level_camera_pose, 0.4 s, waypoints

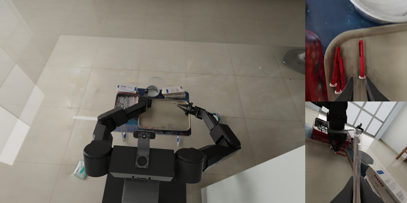R 207 1128 660, -90 5 44, 36 -47 80, 9. L -39 1225 720, 5 94 34, 99 0 -14, 16. Camera 1248, 1 85 52, 100 -1 0
R552782415410505544536453580009 L490806430505594534599500486016

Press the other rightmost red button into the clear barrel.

R552782415410505544537453580005 L491809430505594534599500485016
